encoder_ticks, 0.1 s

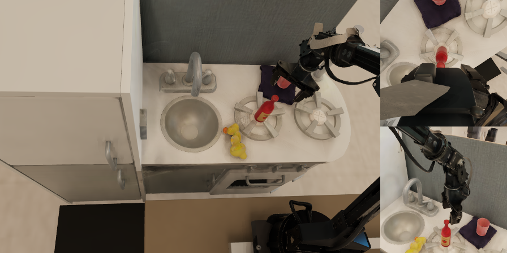R joints -8 21 21 3 48 30, 320 -42 165, 2 1 -100, -64 -77 -2, 56. Camera -5 247 707, 39 -12 -91, -4 -99 11
1960,2285,2289,2082,2595,2392,56

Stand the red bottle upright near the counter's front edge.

1971,2307,2287,2078,2584,2407,56
